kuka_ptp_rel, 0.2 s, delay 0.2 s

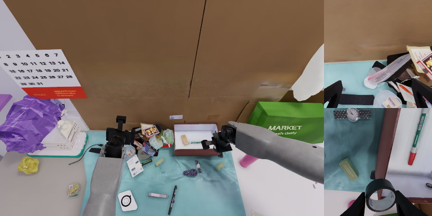R joints -46 -46 82 83 14 -28 52, 547 -236 150, 12 1 -99, 98 18 12, 38. L joints -6 8 -1 -99 -1 41 -1, 594 271 246, 79 8 -61, -2 -99 -15, 89. Torso joints -75. Base. Camera 158 60 968, 63 1 -77, 1 -100 -1

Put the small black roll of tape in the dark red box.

R: PTP_REL {A1 -0.70, A2 2.14, A3 -0.63, A4 -4.47, A5 -0.25, A6 0.99, A7 0.40}
R: GRIP(0.0)
L: GRIP(90.0)
